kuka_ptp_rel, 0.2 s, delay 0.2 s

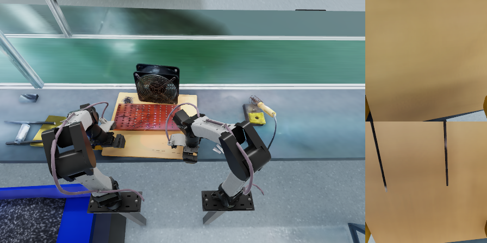R joints 34 93 51 -46 4 -48, 224 -89 19, 6 -3 -100, 99 -14 7, 94. L joints 19 92 52 -55 12 23, 233 278 28, -2 -21 -98, -6 -98 21, 94. Camera -160 -25 872, 53 -3 -85, -2 -100 2

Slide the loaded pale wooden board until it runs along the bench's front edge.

R: PTP_REL {A1 -0.51, A2 0.14, A3 0.14, A4 0.08, A5 -0.06, A6 -0.88}
L: PTP_REL {A1 -0.23, A2 -0.17, A3 -0.28, A4 0.29, A5 0.31, A6 -0.45}
